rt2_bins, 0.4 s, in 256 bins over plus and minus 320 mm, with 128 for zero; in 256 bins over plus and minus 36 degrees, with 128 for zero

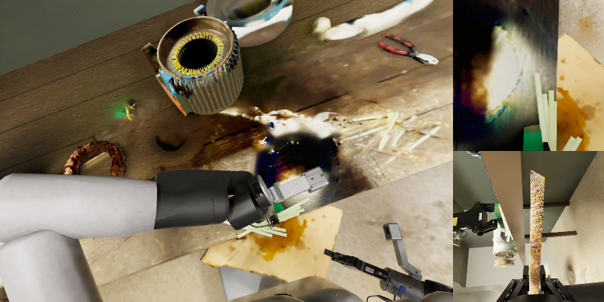R 100 -187 -47, 62 78 -6, -9 -1 -100, 13. L 246 -74 19, 3 -17 -98, -99 -12 -1, 29. Camera 150 -35 719, 40 4 -91, -26 -95 -16

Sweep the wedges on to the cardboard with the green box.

0 128 128 128 128 128 128 255 123 127 128 129 128 127 255
